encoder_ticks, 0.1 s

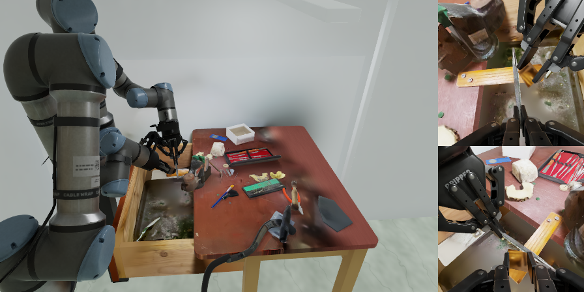R joints -7 -122 -137 26 62 32, 324 179 26, 53 47 -71, 66 -75 0, 27. L joints -52 -89 -149 -47 61 134, 346 242 15, 11 -52 -85, -99 0 -13, 6. Camera 386 -820 742, 11 84 -53, 99 -12 1
1967,663,487,2341,2758,2407,27,1454,1034,351,1513,2747,3568,6

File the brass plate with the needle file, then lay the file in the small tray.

1967,662,485,2340,2758,2408,0,1412,1033,341,1543,2737,3523,0
